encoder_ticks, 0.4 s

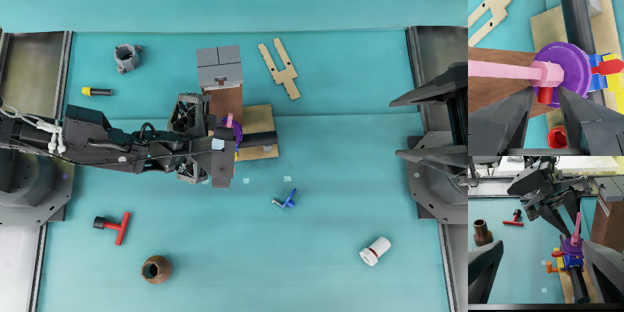R joints -1 -64 53 1 21 0, -1 -213 346, 1 99 -17, 100 -1 -1, 61. L joints -4 -1 27 46 39 -21, 65 37 153, 41 -52 -74, -85 8 -53, 18. Camera -158 -3 784, 26 2 -96, 0 -100 -2
2035,1318,2655,2065,2285,2043,61,2005,2037,2358,2567,2487,1807,18

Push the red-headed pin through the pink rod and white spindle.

2035,1318,2655,2065,2285,2043,60,1951,1993,2355,2502,2573,1858,18
